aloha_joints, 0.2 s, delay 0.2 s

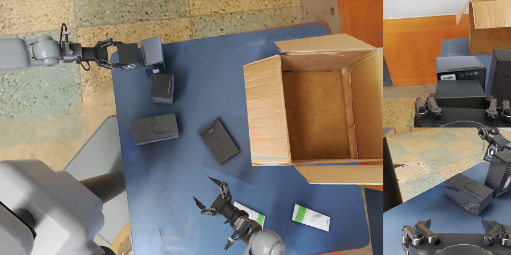R joints 31 -5 -86 92 48 22 -77, 316 -322 211, -1 80 -60, 100 6 6, 89. L joints 0 -17 67 -99 -62 -10 9, 525 205 163, 66 -64 -40, -71 -70 -5, 69. Camera 386 -208 1438, 6 4 -100, 63 -78 1
[0.006, -0.296, 1.167, -1.721, -1.087, -0.169, 0.156, 0.78, 0.548, -0.090, -1.495, 1.603, 0.845, 0.391, -1.351, 0.99]

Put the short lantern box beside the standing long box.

[0.057, -0.343, 1.190, -1.656, -1.074, -0.233, 0.112, 0.32, 0.548, -0.090, -1.495, 1.603, 0.845, 0.391, -1.351, 1.00]
